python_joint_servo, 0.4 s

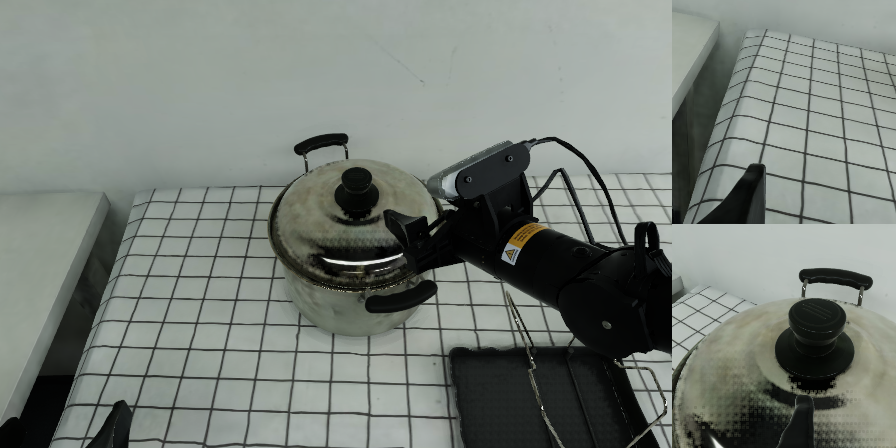R joints 35 90 -46 2 -20 -1, 382 -46 202, 79 51 -34, 54 -84 -1, 71. L joints 5 -3 3 -12 21 1, 177 294 143, 95 0 -30, 6 -98 17, 100. Camera 17 34 572, 68 3 -73, 0 -100 -4
right.servo_j([0.614, 1.570, -0.802, 0.037, -0.351, -0.026])
right.gripper.move(0.071)
left.servo_j([0.093, -0.045, 0.046, -0.212, 0.365, 0.017])
left.gripper.move(0.100)

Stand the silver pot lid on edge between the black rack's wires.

right.servo_j([0.634, 1.626, -0.853, 0.021, -0.379, -0.016])
right.gripper.move(0.070)
